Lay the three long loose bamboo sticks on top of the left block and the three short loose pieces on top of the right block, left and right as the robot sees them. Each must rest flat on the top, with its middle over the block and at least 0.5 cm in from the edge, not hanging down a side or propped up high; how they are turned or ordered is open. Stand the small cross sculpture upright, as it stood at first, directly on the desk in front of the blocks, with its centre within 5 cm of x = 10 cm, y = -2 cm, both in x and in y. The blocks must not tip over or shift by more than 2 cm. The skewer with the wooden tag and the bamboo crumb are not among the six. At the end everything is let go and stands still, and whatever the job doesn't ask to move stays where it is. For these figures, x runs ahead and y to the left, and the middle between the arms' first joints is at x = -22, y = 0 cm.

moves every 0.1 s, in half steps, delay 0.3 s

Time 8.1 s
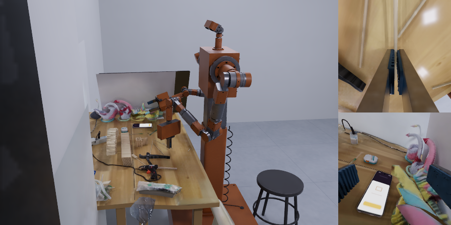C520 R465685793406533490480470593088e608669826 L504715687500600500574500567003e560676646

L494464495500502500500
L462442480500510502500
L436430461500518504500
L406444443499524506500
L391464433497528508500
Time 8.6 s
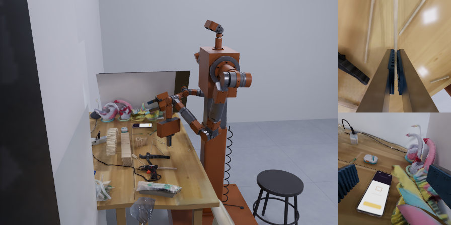C520 R465685793406533490480470593088e608669826 L502709685501600499576500565003e555674645

L384480423497528508500
L386490425497528506500
L384494421495528506500
L388494423497530506500
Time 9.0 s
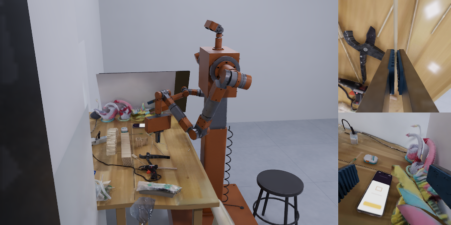C520 R465685793406533490480470593088e608669826 L481700672496600499588504547003e538669636

L386498421497528506500
L390502423497524506500
L410512438498518504500
L425518447498510504500
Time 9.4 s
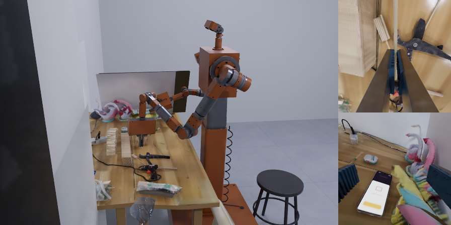C520 R465685793406533490480470593088e608669826 L457700656492600499596508526003e523661622

L457522469
L482524484
L493514493
L498504498
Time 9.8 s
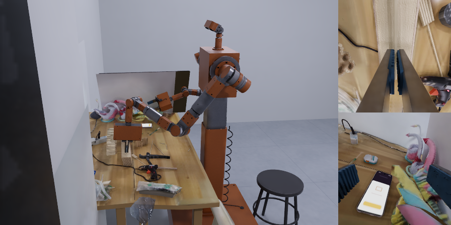C520 R465685793406533490480470593088e608669826 L441703645489599498598511517003e516655614

hold
hold
L500500500500500500510
L500500502500500500510
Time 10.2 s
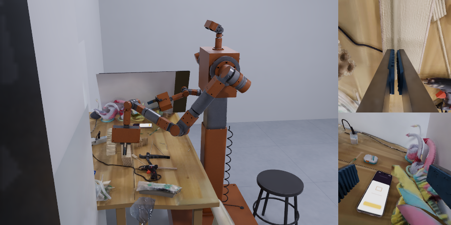C520 R465685793406533490480470593088e608669826 L440705645490599498598511517003e515654614

L500500500500500500505
hold
hold
hold
